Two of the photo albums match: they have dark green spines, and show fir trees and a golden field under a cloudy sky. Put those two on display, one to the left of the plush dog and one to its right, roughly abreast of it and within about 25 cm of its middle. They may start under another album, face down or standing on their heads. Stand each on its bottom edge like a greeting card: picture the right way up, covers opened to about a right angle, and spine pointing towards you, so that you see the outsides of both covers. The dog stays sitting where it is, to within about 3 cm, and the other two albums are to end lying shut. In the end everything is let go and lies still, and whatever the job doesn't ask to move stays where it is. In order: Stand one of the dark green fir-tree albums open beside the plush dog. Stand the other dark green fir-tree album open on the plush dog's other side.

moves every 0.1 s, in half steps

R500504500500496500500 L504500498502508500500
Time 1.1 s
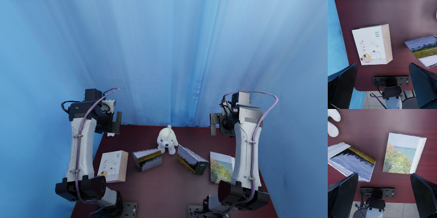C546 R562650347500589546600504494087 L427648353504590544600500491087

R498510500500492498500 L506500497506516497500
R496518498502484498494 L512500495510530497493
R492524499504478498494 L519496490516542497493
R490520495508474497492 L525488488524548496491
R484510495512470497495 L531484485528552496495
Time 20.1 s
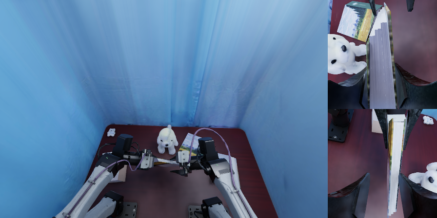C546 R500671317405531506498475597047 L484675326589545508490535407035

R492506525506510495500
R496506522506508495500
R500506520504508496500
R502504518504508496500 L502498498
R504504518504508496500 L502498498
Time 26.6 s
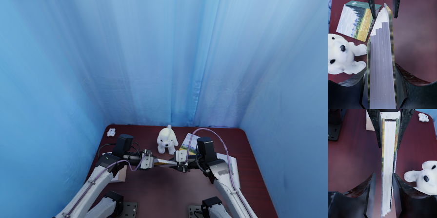C546 R499671320406532510501472596028 L485675326589545507490535407035

R504492502502500500472
R502494502502502500472
R502498500498500500483 L496500504
R500498500500500500483 L496502504
R500500502498500498483 L496502504
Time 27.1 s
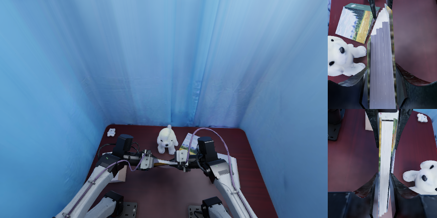C546 R499671320406532511501472596017 L485675325590543506489534407035

L496502504
L496502504
L497502506
L497502506
L496502504
L496502504
L496502504
L496502504
L498502504
L498502502
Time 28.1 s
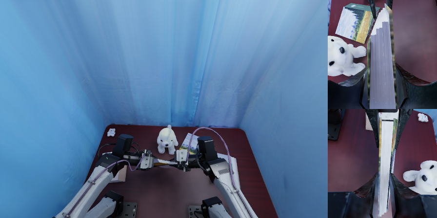C546 R499670320406533510501472596017 L485675325590543506490534406035

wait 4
R500500500500502500523
R500500500500502500523
R500500500500502500520
R499494510508500501500 L507496483493504495490
R497492512512500503500 L512496475489508493490
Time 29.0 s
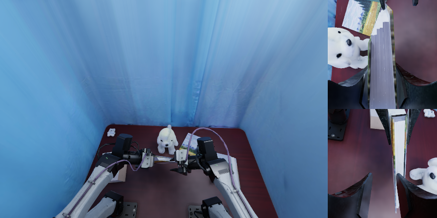C546 R500672318407534509501479598040 L483676329587547513493539408035

R497490514514500503500 L512496473489510491490
R497490514512500503500 L512496473489510493490
R499490512512500503500 L512496475489508493490
R501490512510500501500 L510498477489508493490
R503490510508500501500 L508498479489506493490
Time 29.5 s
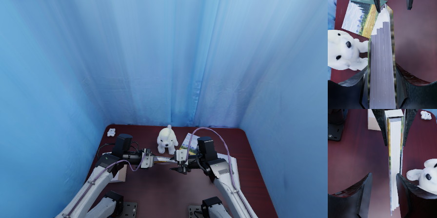C546 R500671319406533510501476597040 L484675328588545511492538408035

R507492507 L507500483492506497490
R507492505 L503504488494504499490
R506490503 L501504492
R506492503 L500506496
R506492503 L498508498
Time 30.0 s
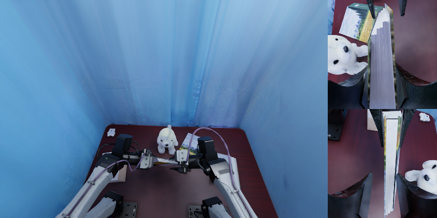C546 R500671319406533510501474596040 L485674326590543508491536407035

R506492503 L496508500
R506492503 L496508500
R504492502 L496506502
R502494500 L496504504
L496504504
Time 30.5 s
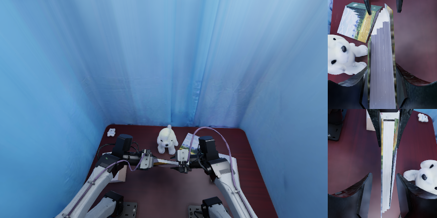C546 R500669319406533510501473596040 L485675326590543507490535407035

L496504504
L498504504
L498502504
L498502504
L498502504
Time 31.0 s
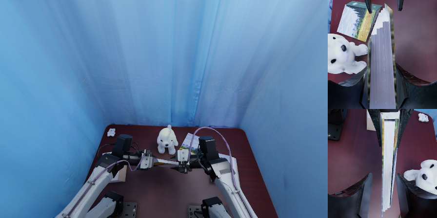C546 R500669319406533510501473596040 L484675326589544508491535407035

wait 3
R498500502
R496502502
R492504505
R491508507
R491510509
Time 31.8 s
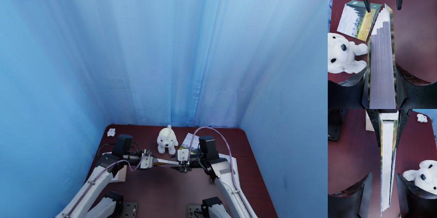C546 R500669320406532511501472596040 L484675326589544508491535407035

R489512507
R490516503
R494518503
R496520502
R498522502
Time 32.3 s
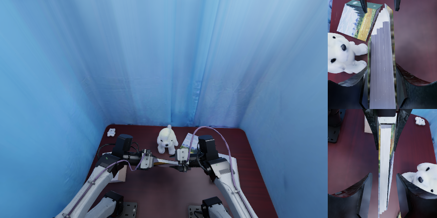C546 R499668320405531510501471596040 L484675326589544508491535407035

R498522502
R498520502
R500516502
R500508502
R502504502
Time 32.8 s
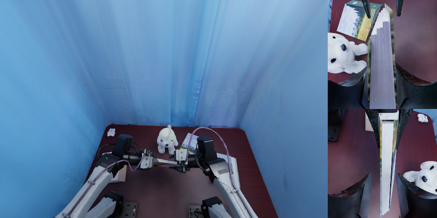C546 R499670321406532511501473596040 L484675326589544508491535407035

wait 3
R502500498
R504498498
R504498498
R504498496
R504498496
R504498496
R504500496498500500460
R502498496500498500460
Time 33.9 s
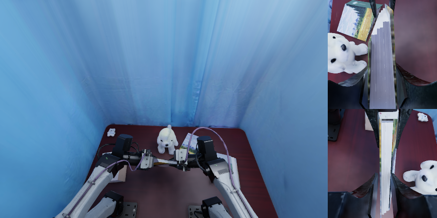C546 R499671321406533511502472596018 L484675326589545508491535407035

R502498496500498500479
R501500494496498500485
R501498494498498500485
R501496494498498500485
R499496494
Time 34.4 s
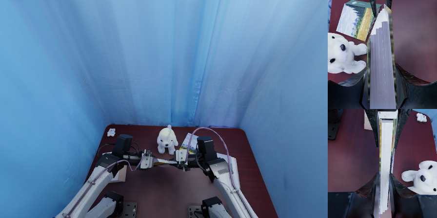C546 R499671321406533511501471596015 L484675326589545507491534407035

R499496494
R500496496
R500498496
R500498496
hold
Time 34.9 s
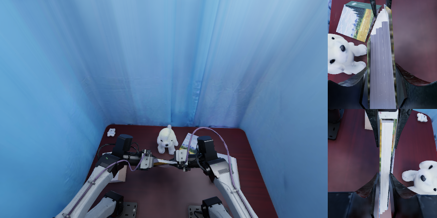C546 R499670321406533511501471596015 L484675326589544507490534407035

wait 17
L500500502502498500514
hold
hold
L500504496496500500487
L499502494496500500486
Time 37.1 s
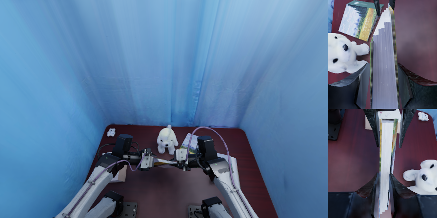C546 R500670321406533511502473596015 L485675327589544509491536407040

L499502494498500500490
L499502494
L500502496
L500502496
L500502498498500500511
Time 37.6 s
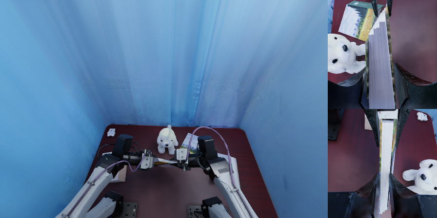C546 R500670321406533511502473596015 L485675326589544509491536407038

L500502498498500500511
L494502497496500500520
L490500495496502500512
R498500504 L471490491496502500510
R499500506 L453480486
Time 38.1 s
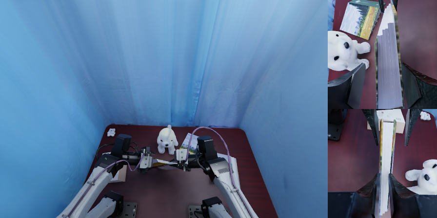C546 R499671320406533510501475597014 L482675328589545511493537407060

R501500506 L442464479496504500500
R501500506 L443452467496510498500
R500502504502502500488 L458446456494514497500
R502504502500502500489 L475440444492516495500
R500500502496504500491 L495446438487514493500
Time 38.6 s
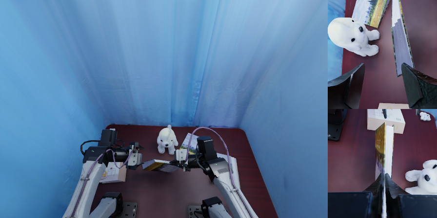C546 R499672320406533509501476597003 L470665329586548517493544410062

R500492502494506501500 L504454431481512492500
R494478505488510501500 L509458425473506492500
R494470503478516500500 L507454423473502494500
R492464503470520499498 L507450421472498498493
R495456508466526499498 L503456419468494501493
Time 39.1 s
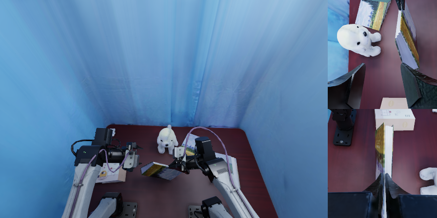C546 R498672316406535506505494600003 L470655324586548518492546412058

R495452512462528499498 L501468420464492503492
R497458514460530500498 L499478422462490505500
R499466514456530500498 L499486426462490505495
R501472512456530500498 L498488432462492505500
R501474514456530502498 L497494438464492505495
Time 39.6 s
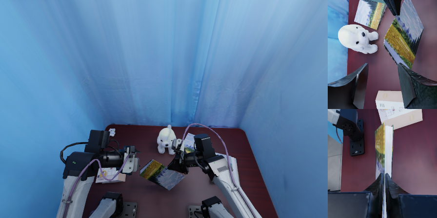C546 R497668314407537508518524595003 L469647316583552521495544410049

R501474514456530502498 L495498442466492505500
R504476518456530504498 L497504446466492505500
R504478520456530504498 L497504448468494505500
R506480520456528504498 L498504452468494503495
R508480521454528504498 L496504456470494503495
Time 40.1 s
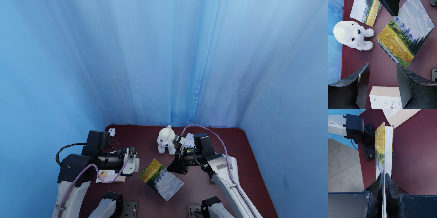C546 R497669313408539508529553580003 L469646313580556521497539408044

R510480521454528504498 L496508456470496505495
R508478517454528506498 L498508456470498505500
R507478515455526508498 L500508458472498504500
R505478514453526508498 L499510462472496504500
R507480513451526510498 L499510464472496504495
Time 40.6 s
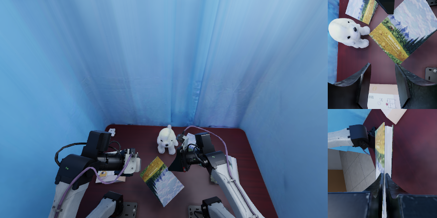C546 R498669314409541510539574555003 L469646311578559520498534406040

R505482512451526510498 L499508470474496504495
R507482509449526511498 L499506470476498504494
R505488508449524511498 L500510472476498504500
R507492505445524509498 L498512474476498504500
R507494505445524509498 L500512476474498504500
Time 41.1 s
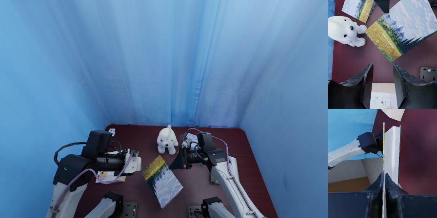C546 R499668316410541512543587526002 L469645310577561519500530405033

R506498503443526509498 L500510478478498506495
R506498503443526509498 L500508478480498506495
R504498502443528509498 L498506476482496506495
R504496504442528507498 L496504480482496506500
R504498504440528507498 L496504480482496506500
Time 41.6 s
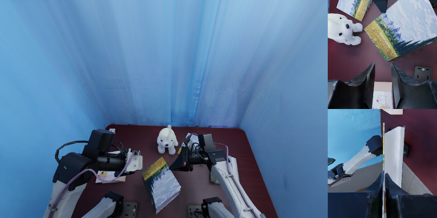C546 R499669316410543512542590492002 L469645309576563518501525403027

R507498505442528505498 L496506480482496506500
R507502505440530503498 L496508478480496506495
R507504505440530501498 L496506476481496508495
R507506505440532499498 L496504478481496508500
R509510507440534497498 L498506478481496508500
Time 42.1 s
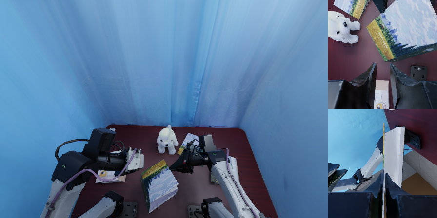C546 R499669315411545511537584459002 L470644308575565517503521402023

R509514509441534495498 L496508482479494510500
R511514509441536495498 L498508482479494510500
R513514507443536493498 L501508486479494512500
R513514507443536493498 L501510486479494512500
R514514505443536493498 L503510488481492514500
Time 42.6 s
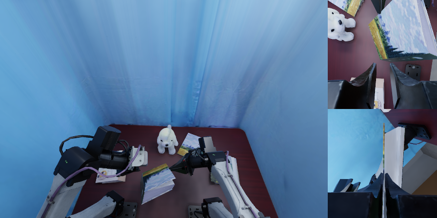C546 R500672316414550510530565430002 L471643307572568514505515401023

R514514505443536493498 L505512492481490514500
R516514505445538493498 L511512493481490516500
R516514503445538495498 L514510501483488516500
R518514500445538495498 L522510504487488515500
R518516500445536495498 L525508508489486513500
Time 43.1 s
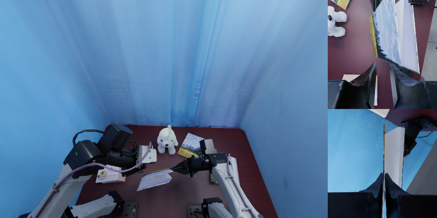C546 R501675316417556509516539409002 L475645306565576509506506400023

R516510503459528496498 L519504508493488509500
R514510501464524497498 L519500510497488506500
R514508501468522497498 L519500508498490504500
R514510501470522497498 L520502504498494504500
R514508501472520496498 L521500506498494504500
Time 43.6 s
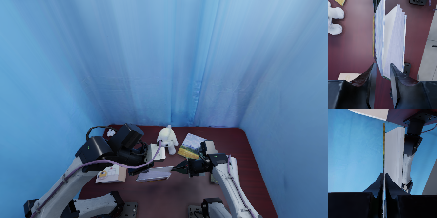C546 R503676316419558508506521402002 L479647308560579509511503401023

R514508501474520496498 L518500504498494504500
R512508499476518496498 L520500504498494502500
R512508499476518498498 L520500502498494502500
R512506499482514498498 L514498503
R510502501488512497498 L508498503
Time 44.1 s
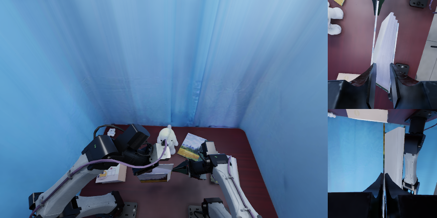C546 R504678316420559507499511401002 L482648308559580509513502401023

R508500501492508497498 L504498504
R508500501494506499498 L504496502
R508500501494506499498 L504498502
R508500501496506498498 L504498502
R506500501496504498498 L502498500
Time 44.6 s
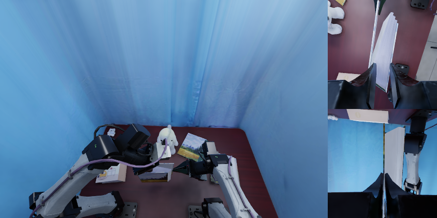C546 R505678316420560507497508400002 L482647308559580510514502401023

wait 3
R500496502
R500496502
R500496502
R500496502
R500496502
R498496502
R500496502 L500498500500500502506
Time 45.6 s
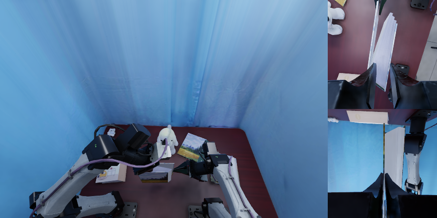C546 R505678316421561507496506400002 L483647308559580510514502401023

R500496502 L500496500500500502506
R500496502 L496494500500504502516
L488494499500506504513
L480498500501510506521
L476502498501516508513
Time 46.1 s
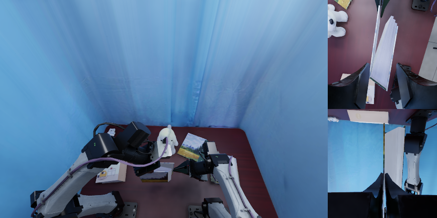C546 R505678316421561507496507400002 L483645310559580511513505401049

L478508496499516506508
L477508492499520506513
L477508490499522506512
L481508488497520506508
L483506487496520504507
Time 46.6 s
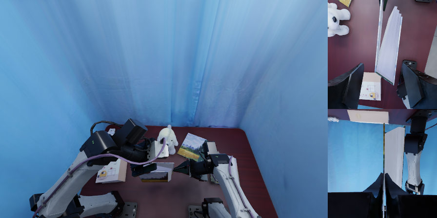C546 R505678316421561507496507400002 L480645311558581510506508400066

L485506487496518504507
L487506487496514504505
L489506485494512503500
L491506485494510503500
L493506485492508503500
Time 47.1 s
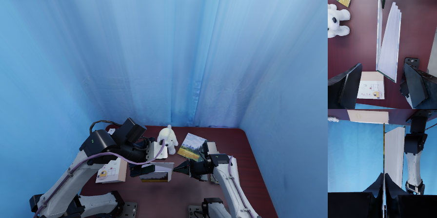C546 R505678316421561507496507400002 L479645311557582508502509400071

L493506487492508503500
L495506486492506501500
L495504488494506501500
L495504490
L497502492
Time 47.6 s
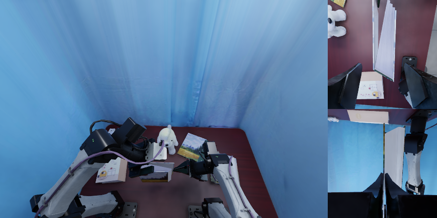C546 R505678316421561507496507400002 L479645310557582504498506400071

L498502496
hold
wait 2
L498508500
L498514502
L496528502
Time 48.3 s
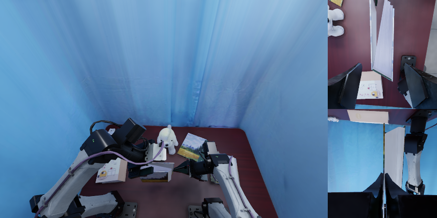C546 R505678316421561507496507400002 L478647309556583503498505400071

L497534506
L501536512504500500500
L507534515508500497500
L510534517508502495500
L510532519510500495500
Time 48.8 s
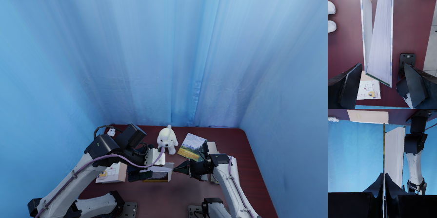C546 R505678316421561507496507400002 L476655308553585501498502400071

L510520519509500493500
L512516519509500493500
L510514519510500495500
L510516517508500495500
L509514515508500495500
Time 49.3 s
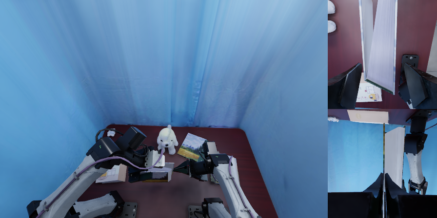C546 R505678316421561507496507400002 L476659309553585502498504400071

L507516515508500495500
L507516515508500495500
L507512515508500495500
L509506515506500495500
L509502513506500495500
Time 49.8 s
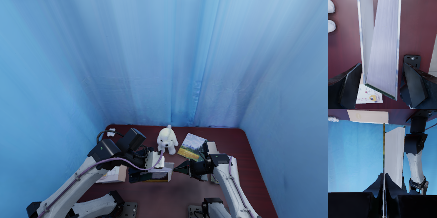C546 R505678316421561507496507400002 L475662310553585502498504400071

L509500511506500495500
L509502511506500495500
L509502511506500495500
L509500509
L507498507
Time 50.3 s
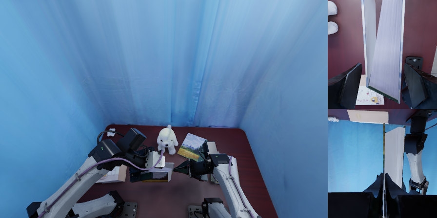C546 R505678316421561507496507400002 L476662311555584504497506400071

L502498504
hold
hold
hold
L500502500498500502460
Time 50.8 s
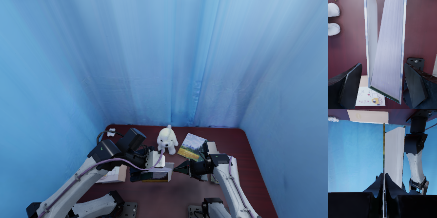C546 R505678316421561507496507400002 L477662311556583505498507400064

L500502500498500502460
L500502500500500502460
L500502500500500502460
L500502502500500502460
L498502502500498502460
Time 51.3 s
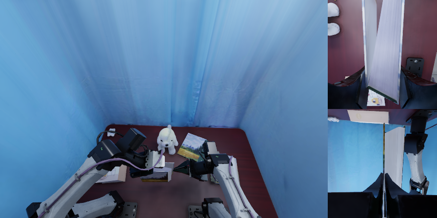C546 R505678316421561507496507400002 L477662311555583504497507400041

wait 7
R498500500500500500514
R498500500500500500511
R500500500500500500509
L502496498
L504494496
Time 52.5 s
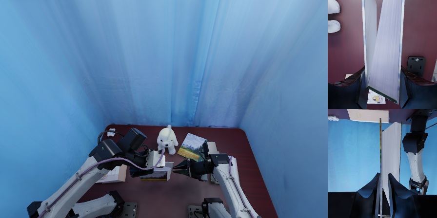C546 R505678316420560507496507400013 L476662312553584506498508400041

L504494496
R496504500 L504494496
R492504501 L504496496
R484506503 L504496496
R478508504 L504496496
R474512506 L504496496
R479516508498504496500 L504496496
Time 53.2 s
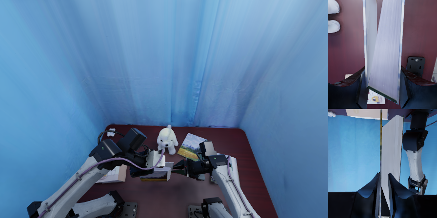C546 R501676315419558506498508400013 L476662312554584505499507400041

R485522507496506496500 L502496496
R489528509495508494500 L502496498
R489530509497508492500 L502496498
R489530509497506492500 L502496498
R489528511497506492500
